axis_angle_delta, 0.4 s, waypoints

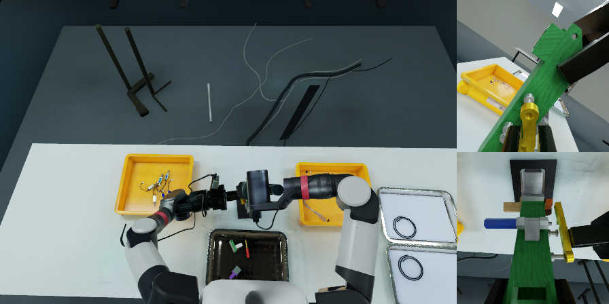R 393 -7 277, 36 3 -93, -10 100 0, 36. L 390 44 212, 15 -98 11, -83 -6 56, 11. Camera 30 56 1309, 45 3 -89, 3 -100 -2

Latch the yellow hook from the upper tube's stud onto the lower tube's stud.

right gripper: 0.0
left position: 0.1 -0.3 0.0; rotation: 0.31 0.56 -0.77 0.2; gripper: 0.0
